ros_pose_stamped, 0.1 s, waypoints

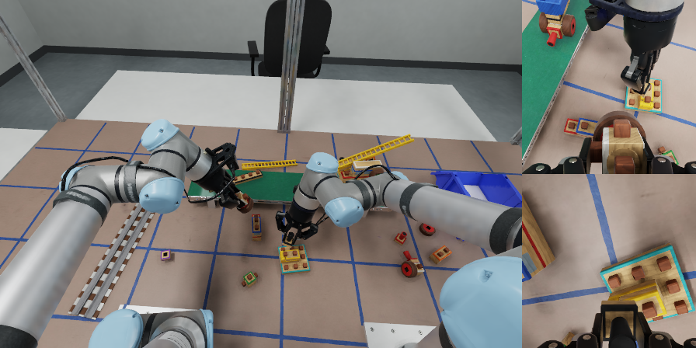R 331 -18 105, -20 20 -96, -25 -96 -15, 31. L 359 142 270, 12 -51 -85, -95 -30 5, 43. Camera -110 57 897, 67 3 -74, 6 -100 1
right_pose: {position: {x: 0.3314, y: -0.0182, z: 0.1048}, orientation: {x: -0.983, y: 0.119, z: 0.111, w: 0.088}}
right_gripper: {position: 0.0306}
left_pose: {position: {x: 0.3586, y: 0.1422, z: 0.2702}, orientation: {x: 0.780, y: -0.564, z: 0.205, w: 0.180}}
left_gripper: {position: 0.0433}

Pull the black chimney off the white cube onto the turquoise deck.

right_pose: {position: {x: 0.3335, y: -0.0032, z: 0.0786}, orientation: {x: -0.996, y: -0.086, z: -0.003, w: -0.008}}
right_gripper: {position: 0.0008}
left_pose: {position: {x: 0.3587, y: 0.1428, z: 0.2701}, orientation: {x: 0.775, y: -0.569, z: 0.206, w: 0.181}}
left_gripper: {position: 0.0032}
